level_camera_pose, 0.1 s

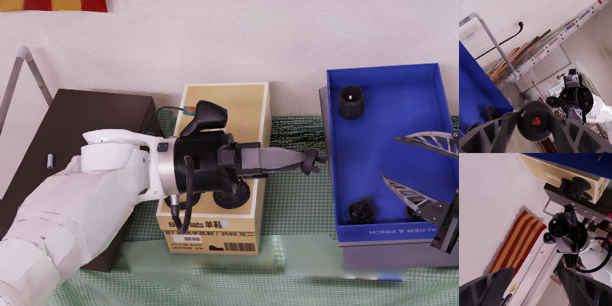R 99 654 497, -78 9 62, -51 49 -71, 48. L -7 710 545, 100 -2 -5, -4 -85 -53, 35. Camera 957, -11 78 62, 99 14 0
R525664374422509562449549429048 L498678386600498495496415447035

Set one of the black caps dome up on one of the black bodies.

R525662374422509562449549429048 L491679389599511499509420441024
